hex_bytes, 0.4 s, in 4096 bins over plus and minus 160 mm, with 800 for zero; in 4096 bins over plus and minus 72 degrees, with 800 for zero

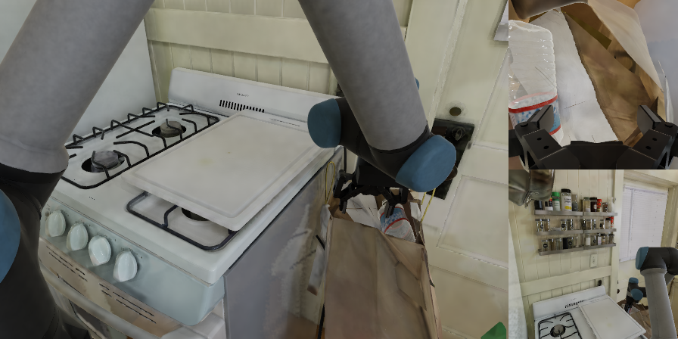R 242 457 589, 1 100 9, -99 0 15, 85. Camera 394, 0 51 86, 100 0 0

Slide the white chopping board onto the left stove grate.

7F87FE79F800800800000
